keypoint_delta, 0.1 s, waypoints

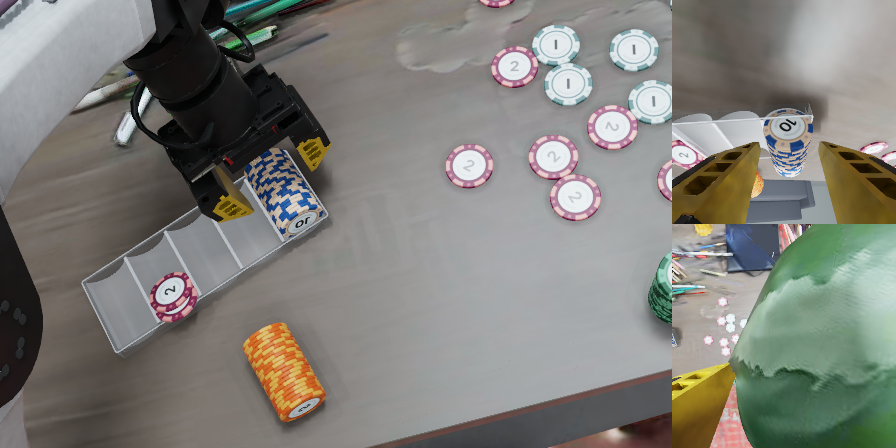R 291 374 338, -8 88 47, 98 -1 18, 94. L -191 652 298, 19 96 -19, 85 -7 52, 58. Camera 688, -19 91 36, 98 21 0

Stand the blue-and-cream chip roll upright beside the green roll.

R500500500 L501507499499502498499500496
